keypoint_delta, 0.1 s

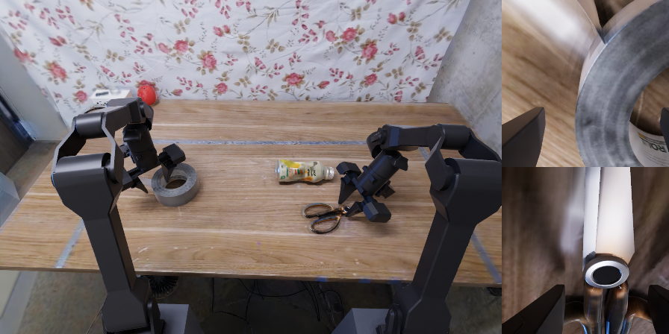R 255 633 442, -39 91 -11, 23 -2 -97, 41. L -269 598 497, 1 100 -4, 78 2 63, 57. Camera 656, -1 73 69, 100 1 0

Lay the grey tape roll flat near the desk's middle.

R506482502500500505502500496 L500517500504500501497499496
